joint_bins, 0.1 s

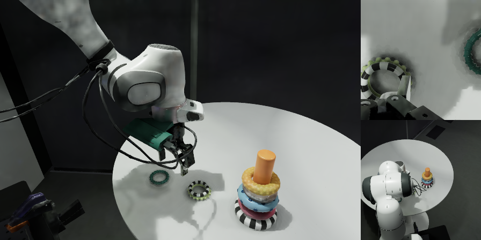R joints -1 19 -9 -132 5 151 -15, 516 -102 66, 0 0 -100, -2 100 0, 88. Camera 193 -489 500, 60 64 -48, 72 -69 -3

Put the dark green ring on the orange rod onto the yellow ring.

130 127 128 126 128 130 130 255
